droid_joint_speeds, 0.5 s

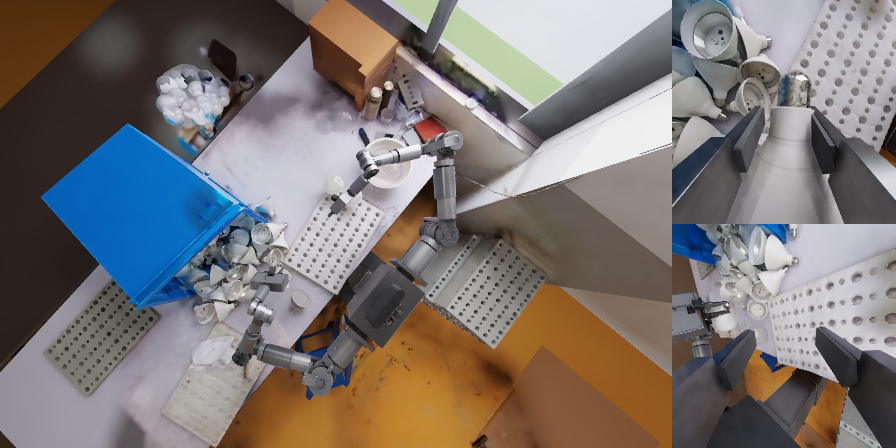R joints 17 48 5 -99 120 65 59, 424 -162 338, 12 64 -76, 1 -76 -65, 49. L joints 8 61 -34 -109 -87 95 -25, 455 222 240, 20 -40 -89, -80 -59 9, 32. Camera 288 -30 1511, 7 -8 -99, -76 -65 0

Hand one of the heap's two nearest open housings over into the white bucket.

[-0.33, 0.03, 0.12, -0.15, -0.09, -0.63, 0.09, 0.38, 0.12, 0.35, -0.09, 0.20, 0.00, -0.44, 0.77, 1.00]
